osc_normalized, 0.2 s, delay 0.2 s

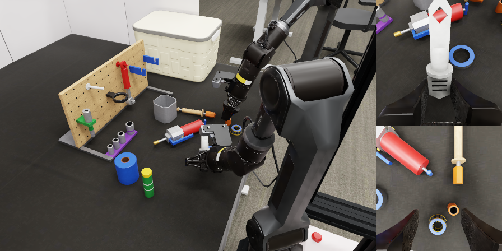R 211 -134 75, 30 4 -95, 5 -100 -3, 61. L 207 93 58, 53 -46 -71, -77 -60 -18, 30. Camera 50 620 639, 29 -71 -64, -93 -38 1

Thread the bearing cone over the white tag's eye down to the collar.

[-0.027, 0.002, 0.005, -0.003, 0.024, -0.016, -0.25, 0.000, 0.000, 0.000, 0.002, -0.001, 0.003, 1.00]
